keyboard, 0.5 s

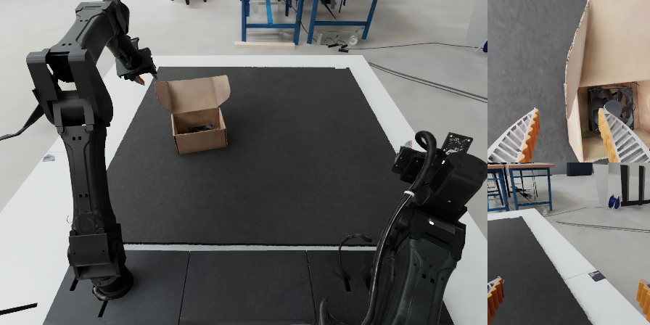R 407 402 414, 47 10 88, 88 0 -47, 90. L -301 404 753, 14 88 45, 96 -23 14, 38. Camera 635, -1 72 70, 100 1 0

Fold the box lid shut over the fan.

L> a6 f29 w14 i3 e5 l6
